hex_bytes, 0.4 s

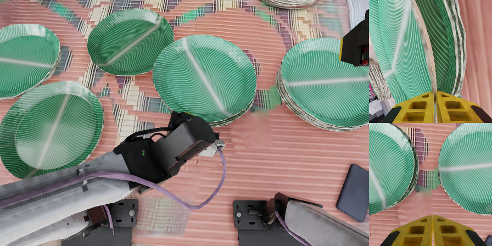R 271 249 217, 1 88 48, 100 -1 0, 0. L 2 466 181, 24 65 73, -27 76 -59, 2. Camera 557, -2 94 35, 100 2 0

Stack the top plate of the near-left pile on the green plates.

800800800800800800FFF8088067FD7FB807805FFF
